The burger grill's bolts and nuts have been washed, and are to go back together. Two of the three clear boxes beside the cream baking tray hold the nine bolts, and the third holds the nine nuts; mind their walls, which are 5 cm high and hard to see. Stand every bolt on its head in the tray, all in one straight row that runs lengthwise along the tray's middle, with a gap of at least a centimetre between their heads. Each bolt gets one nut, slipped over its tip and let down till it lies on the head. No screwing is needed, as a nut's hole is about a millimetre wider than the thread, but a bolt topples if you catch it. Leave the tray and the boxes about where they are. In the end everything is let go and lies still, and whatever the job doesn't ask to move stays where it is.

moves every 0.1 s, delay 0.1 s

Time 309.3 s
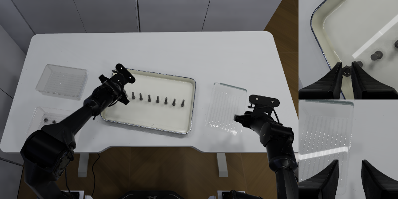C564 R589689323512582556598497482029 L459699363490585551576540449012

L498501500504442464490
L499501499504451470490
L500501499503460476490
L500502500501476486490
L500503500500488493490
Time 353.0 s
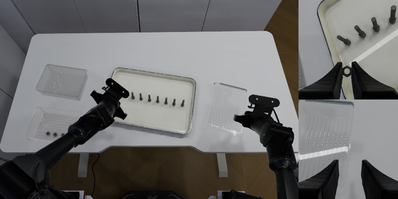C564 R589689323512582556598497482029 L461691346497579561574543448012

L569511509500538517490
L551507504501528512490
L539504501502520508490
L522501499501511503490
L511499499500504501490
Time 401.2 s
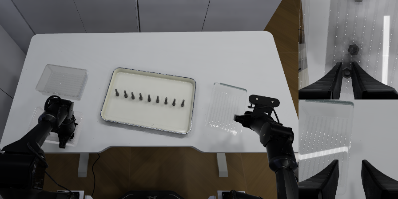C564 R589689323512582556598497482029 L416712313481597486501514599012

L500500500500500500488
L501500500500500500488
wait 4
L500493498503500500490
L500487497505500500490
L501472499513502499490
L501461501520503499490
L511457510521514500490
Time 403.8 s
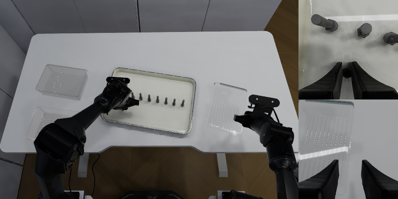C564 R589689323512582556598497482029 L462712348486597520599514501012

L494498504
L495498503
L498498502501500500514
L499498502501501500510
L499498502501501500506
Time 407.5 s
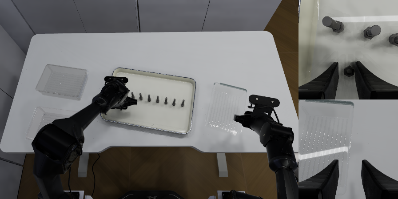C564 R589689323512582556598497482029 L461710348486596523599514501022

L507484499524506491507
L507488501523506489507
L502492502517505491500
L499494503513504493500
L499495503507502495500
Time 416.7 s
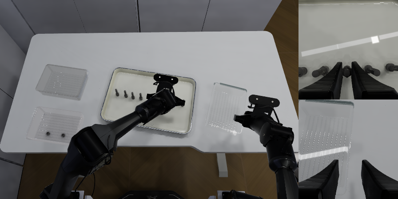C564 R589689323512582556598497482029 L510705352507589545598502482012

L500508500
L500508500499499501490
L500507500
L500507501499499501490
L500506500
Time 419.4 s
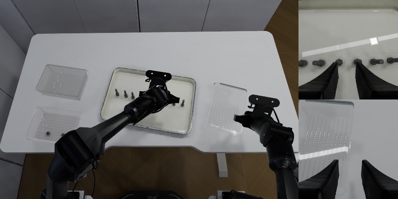C564 R589689323512582556598497482029 L501694349508589545598501482025

L427500474492504509500
L422501472491503508500
L421501471491502507500
L420501470491500505500
L421501469492498504500
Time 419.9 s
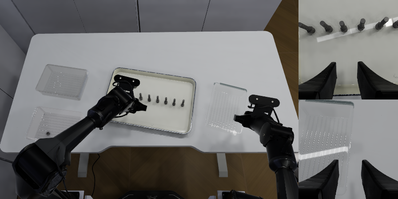C564 R589689323512582556598497482029 L470693340499594534597509479027

L421501469493495502500
L421501469494493501500
L421502469495490500500
L422502469496488499500
L425512470492485498500
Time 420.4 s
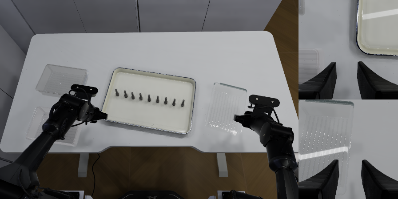C564 R589689323512582556598497482029 L435692328493597525599510490027

L428522470489483498500
L442535473484484496500
L455543477480486494500
L473537487483491494500
L486526494488494494500
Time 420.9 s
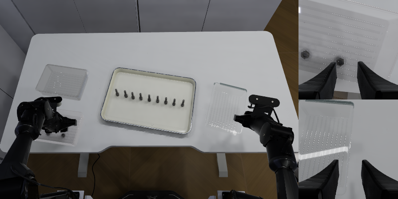C564 R589689323512582556598497482029 L408702319493600505599507512027

L495512499494497497500
L499504501498499498500
hold
hold
L502501499
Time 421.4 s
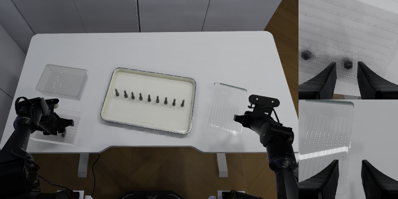C564 R589689323512582556598497482029 L405707318496600498599504515027

L501501499
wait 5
L501503499498500499500
L501505499497500499500
L501510499495499498500
L501514499493499497500
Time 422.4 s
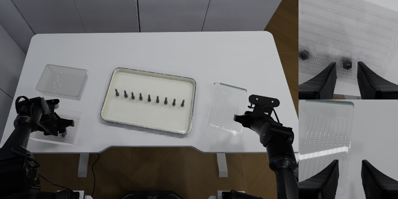C564 R589689323512582556598497482029 L406708318497600495599503515027

L501513499494499498500
L501510499495499498500
L501505499
L501502500
hold
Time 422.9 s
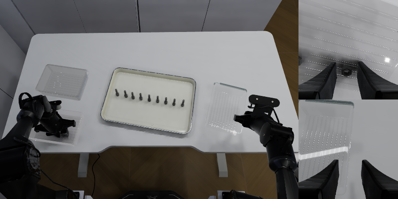C564 R589689323512582556598497482029 L406713318500599488599502516027

hold
hold
L500500500500500500472
L500500500500500500472
L500500500500500500487
L500500500500500500489
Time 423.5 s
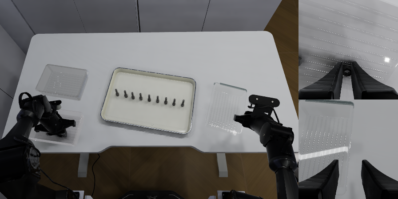C564 R589689323512582556598497482029 L406713318500599488599502516012

L500500500500500500489
L500500500500500500489
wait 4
L504494499502502501490
L507488499505505502490
L513471505512516504490
L518457511517527506490
L529455518517543508490
L538458521515553509490
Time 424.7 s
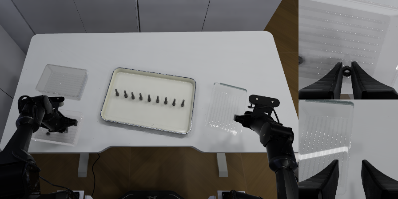C564 R589689323512582556598497482029 L411703321497600502600503498012

L545472524508561509490
L548485526503564510490
L549493526501564511490
L550498526500562512490
L550502526499561512490
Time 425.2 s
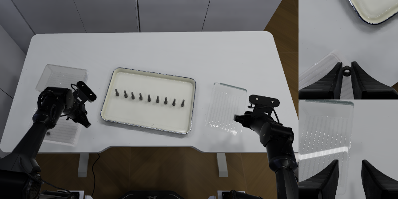C564 R589689323512582556598497482029 L431694333495599515564515425012

L550506527498560512490
L549517527496559512490
L549527526494557513490
L542534523493550513490
L535535521494545513490
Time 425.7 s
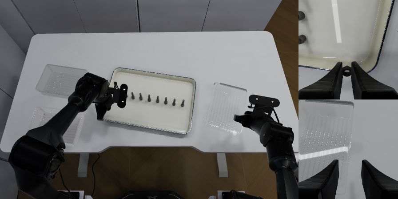C564 R589689323512582556598497482029 L455701345494599514485513402012

L526527514496533509490
L521518509497524506490
L514510502498513502490
L510506499498505500490
L501503500498500500490
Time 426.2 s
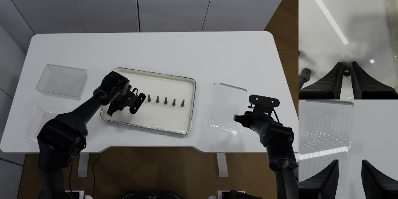C564 R589689323512582556598497482029 L466712350491599510450504414012

L494500503498497500490
L495499502
L496498501
L499499500500500500514
L500499500500500500511
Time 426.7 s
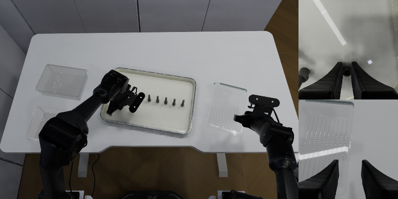C564 R589689323512582556598497482029 L465712350490599508451502413013

L500499500500500500507
hold
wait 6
L500496500502498497500
L501492500503495493500
L501487501505486486500
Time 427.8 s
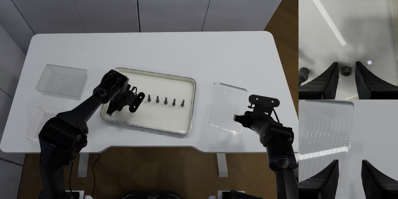C564 R589689323512582556598497482029 L465712350491599507452502412022

L501483503507478479500
L501482504507468473506
L502483505506460468506
L502487505504456468500
L501491506503455468500
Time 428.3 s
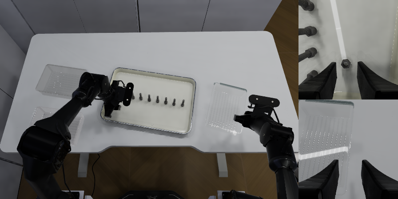C564 R589689323512582556598497482029 L463706350519597515491517402027

L500493506502459473500
L500494507502463478500
L499498506501472485500
L497503504500480491500
L496508502499488495500
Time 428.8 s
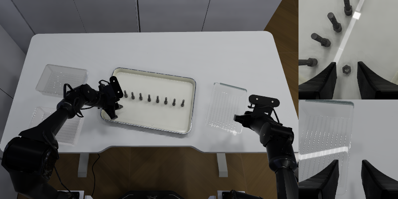C564 R589689323512582556598497482029 L462705350537588529544511411027

L496511501498493498500
L498505502498496498500
L501500503498498498500
L501498503
L501498503
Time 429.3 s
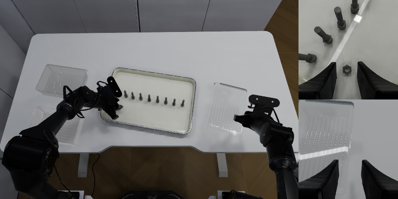C564 R589689323512582556598497482029 L461707350538587530550508414027

hold
hold
hold
hold
hold
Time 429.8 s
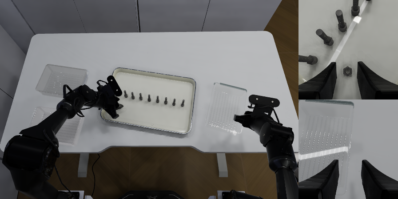C564 R589689323512582556598497482029 L462707350539587530551507414027

hold
L499502500
L499505500499500500500
L500510499497500500500
L500515498495501500500
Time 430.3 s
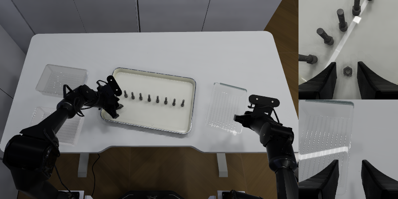C564 R589689323512582556598497482029 L461708350539588529552505415027

L500514499496501500500
L500510499496501500500
L501505499
L501502499
hold
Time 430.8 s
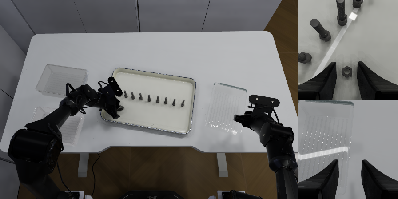C564 R589689323512582556598497482029 L461712350539589524552501415027

hold
hold
L500500499500501500472
L500500499500501500472
L500500500501501501487
L500500500500501500489
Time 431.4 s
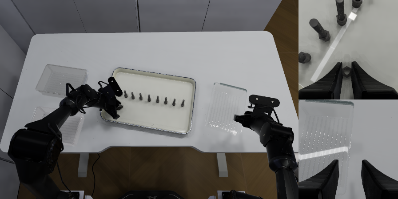C564 R589689323512582556598497482029 L461712350539589524552500415012

L500500500500501500489
L500500500501501501489
L505493498503503502490
L510485497505505503490
L522479496506509506490
L534476495507513508490
L549478493508516512490
L559481491508518515490
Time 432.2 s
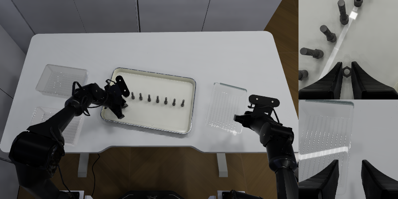C564 R589689323512582556598497482029 L470707350536590525543508410012

L567480491511516516490
L569480492513514517490
L569482492516511515490
L569483494519508514490
L561487495519505510490
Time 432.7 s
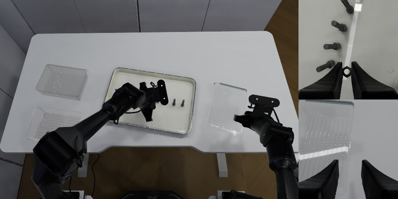C564 R589689323512582556598497482029 L500698346523591534518530406012

L554490496518503508490
L539493497515503505490
L528494497512502504490
L515495499507501502490
L507495500504501501490
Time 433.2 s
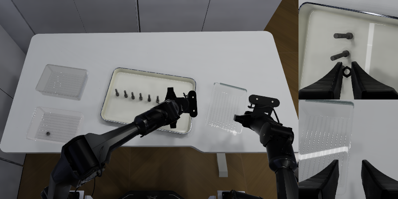C564 R589689323512582556598497482029 L519695342517585550509549413012

L499497504501498499490
L495498507499496498490
L496498506499497498490
L498498504
L500498501
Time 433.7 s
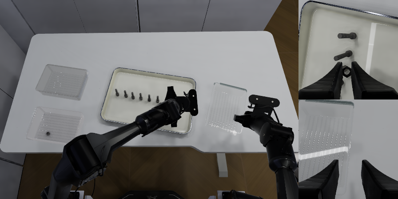C564 R589689323512582556598497482029 L518695344516585551511550414012

L502497500
L502498500
L501498500
L501498500
L502498500
L502498500
L502498500
L501498500
L501498500
L501498500
L501498500
L501498500
L502498500
L501498500
L501498500
L501498500
L501498500
L501498500
L501498500
L501498500
L501498500
hold
L502500503
L504501506500499500490
L507504512500498499490
L508509517
L505513515499497501490
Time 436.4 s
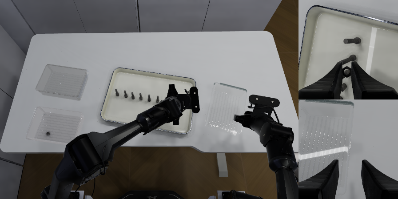C564 R589689323512582556598497482029 L521694346518584552514550414012

L502512512499497502490
L500509506
L498506503
L497505502
L497505501
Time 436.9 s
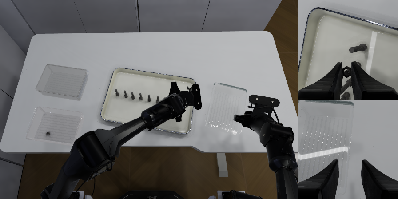C564 R589689323512582556598497482029 L523697349517584552515550415012

L497504501
L497505501
L497505501
L497505501
L497505501
L497505501
L497505501
L497505501
L497504501
L498502501
L499501500
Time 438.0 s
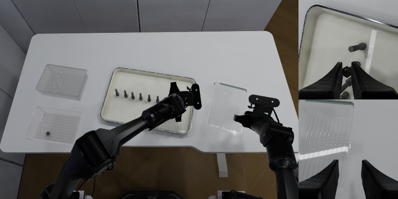C564 R589689323512582556598497482029 L522698350515585551515549414012

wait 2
L498500501
L497501502499499500490
L496501503
L496501504499498500490
L497501503
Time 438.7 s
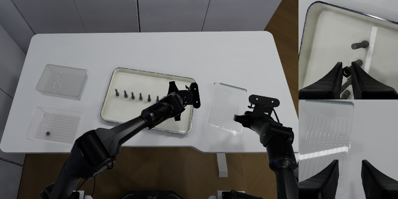C564 R589689323512582556598497482029 L521698351514585551517549414012

L498501502
hold
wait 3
L500500500497490494490
L500500501495481488490
L499500502492464478490
